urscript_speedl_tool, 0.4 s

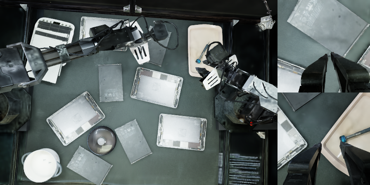R 286 748 156, -36 82 44, 77 0 64, 31. L 58 785 236, 32 94 14, 33 3 -94, 4. Camera 840, 6 100 7, 100 -6 0

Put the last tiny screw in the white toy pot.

speedl(in_tool([0.000, 0.000, 0.000, 0.00, 0.00, 0.00]), a=5) # right
rq_move(128) # right
speedl(in_tool([-0.088, 0.065, -0.047, -0.04, -0.08, 0.22]), a=5) # left
rq_move(255) # left
